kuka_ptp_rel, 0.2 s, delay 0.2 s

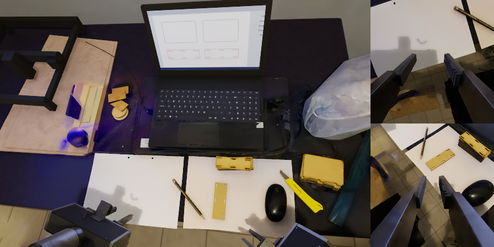R joints 128 -90 -118 -93 34 88 -15, 405 -17 111, 37 53 -77, 81 -58 -1, 19. L joints -100 -103 108 -128 12 119 3, 416 313 104, 36 -10 -93, -26 -97 0, 43. Camera 378 28 809, 39 20 -90, 14 -98 -15

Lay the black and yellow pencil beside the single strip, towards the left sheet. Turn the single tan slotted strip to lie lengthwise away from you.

R: PTP_REL {A1 -0.07, A2 -0.02, A3 0.17, A4 -0.07, A5 -0.03, A6 0.07, A7 -0.10}
R: GRIP(19.9)
L: GRIP(43.4)
